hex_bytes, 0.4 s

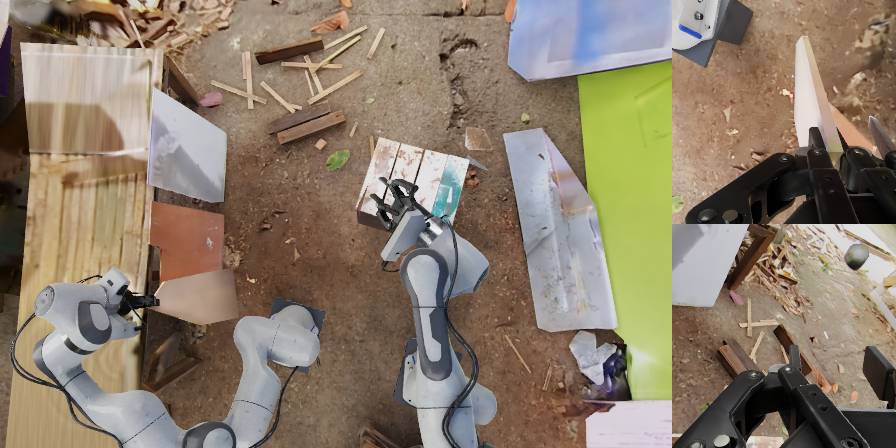R 50 1067 194, -64 38 67, 42 -56 71, 50. L -622 1233 -120, 26 96 -11, -96 24 -16, 9. Camera 1794, -6 99 9, 100 6 0

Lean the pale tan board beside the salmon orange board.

8008008008008008006DBA038659117618188F3FFF
